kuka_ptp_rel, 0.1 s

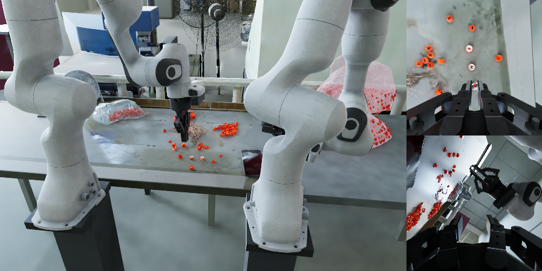R joints -37 22 -10 -154 59 85 12, 274 -289 150, 27 96 0, -55 15 82, 36. L joints -13 2 -33 -154 -20 152 24, 268 6 94, -14 -10 -98, -98 13 13, 9. Camera -701 -175 666, 86 10 -50, 12 -99 0

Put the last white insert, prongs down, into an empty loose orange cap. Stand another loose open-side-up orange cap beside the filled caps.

R: PTP_REL {A1 -0.08, A2 0.62, A3 0.01, A4 0.38, A5 -0.10, A6 -0.17, A7 -0.02}
L: PTP_REL {A1 -0.51, A2 1.51, A3 1.36, A4 -0.49, A5 7.57, A6 1.96, A7 -5.15}
L: GRIP(0.3)
